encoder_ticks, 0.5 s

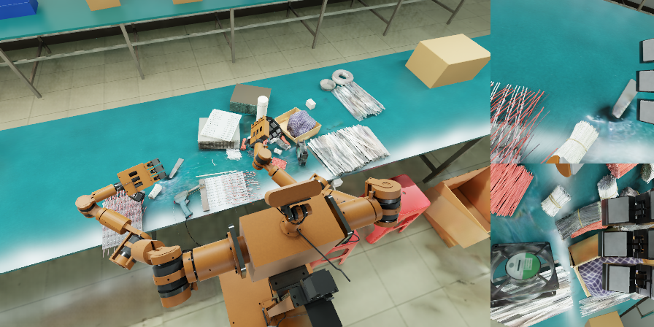R joints 146 -114 -109 -42 -73 54 23, 652 -209 103, -35 -54 -76, -38 83 -41, 46, tips -135 -50 133, -146 -105 131, -121 -131 129, -100 -158 116. L joints -121 -57 -128 54 -87 -118 -56, 550 530 135, 38 39 -84, 87 -45 19, 96, tips -132 48 138, -189 155 122, -164 185 119, -136 209 108. Camera -209 223 1281, 53 -17 -83, -30 -95 1
3712,750,807,1570,1216,2663,2311,46,-135,-50,133,-146,-105,131,-121,-131,129,-100,-158,116,676,1395,597,2667,1058,708,1409,96,-132,48,138,-189,155,122,-164,185,119,-136,209,108

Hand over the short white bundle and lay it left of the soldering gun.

3616,815,798,1421,1296,2625,2214,45,-135,-50,133,-145,-104,131,-121,-131,129,-99,-157,116,679,1395,594,2664,1055,707,1413,96,-131,48,138,-188,155,122,-164,185,119,-136,209,108
